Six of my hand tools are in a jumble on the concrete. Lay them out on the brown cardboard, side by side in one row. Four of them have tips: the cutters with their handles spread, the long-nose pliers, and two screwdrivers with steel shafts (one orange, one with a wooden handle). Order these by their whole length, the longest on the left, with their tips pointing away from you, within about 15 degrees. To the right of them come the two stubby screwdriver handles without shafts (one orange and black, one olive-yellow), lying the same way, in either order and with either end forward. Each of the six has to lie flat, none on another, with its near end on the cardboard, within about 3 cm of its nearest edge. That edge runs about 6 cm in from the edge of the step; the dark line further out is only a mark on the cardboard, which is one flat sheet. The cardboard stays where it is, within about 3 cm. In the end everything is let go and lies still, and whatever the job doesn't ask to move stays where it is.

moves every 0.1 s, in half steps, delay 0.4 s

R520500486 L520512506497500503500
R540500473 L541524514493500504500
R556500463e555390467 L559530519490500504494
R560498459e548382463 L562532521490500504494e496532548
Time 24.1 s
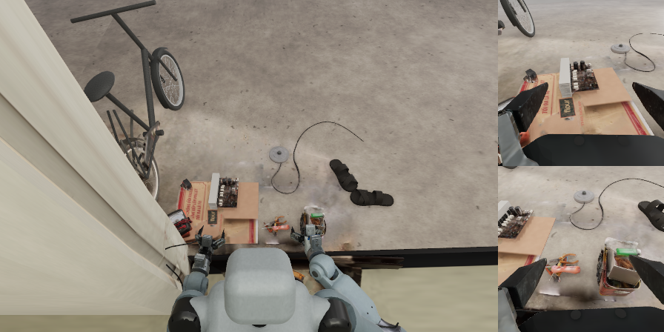C555 R560819386491557581599499511102e625779252 L453820385514527595599503484102e428796225

R562500458 L565532521490500504495e490532554
R540500470 L546522514493502504500
R519500488 L548522515493502504495
R501496499 L552530520491500505495
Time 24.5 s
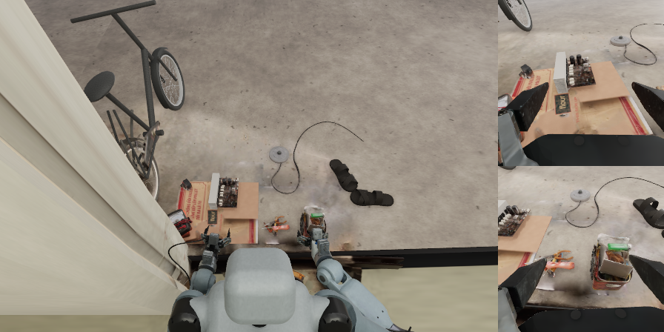C555 R570819379491557582599499511102e630767246 L462826389512534593599505485098e430800230

L566534523491500505500e511532558
L543522514493500504500e489520546
L546524514493502504495
L553530518491502505495
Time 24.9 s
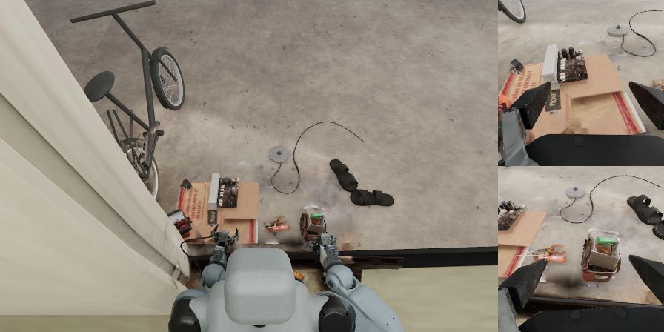C555 R575820376491558581599499511102e632757240 L472831392511540591598508484093e431805238

L566536520489502505500e525528561
L541522514493500504500e499516551
L545520515494502506495
L552532517490502510495
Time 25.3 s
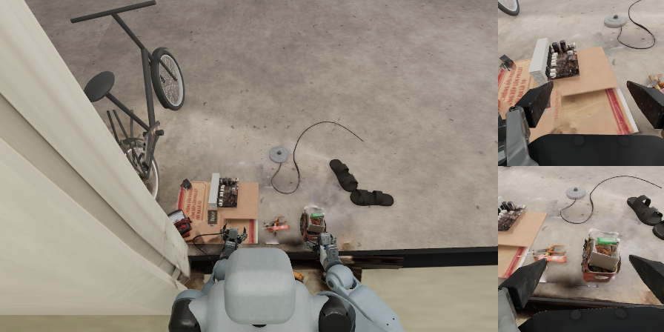C555 R575820376491557581599499511102e632757240 L482837395510546588598510484089e433810247

L566536520488502508500
L542522515493502504500e500510558
L541524514490504507494e435502611
L546528520488508514494
